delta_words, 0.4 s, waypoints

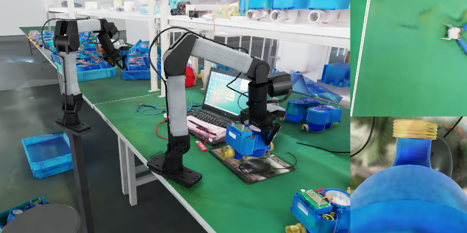R 282 415 857, 14 98 12, 47 4 -88, 92. L -317 313 1537, 32 91 26, 66 -1 -75, 98. Camera 544, 0 37 93, 100 0 0

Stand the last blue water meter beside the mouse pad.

R right 94 down 2 near 126 tipaway 1 cw 10 tipright 6 close 40 L tipaway 0 close 1
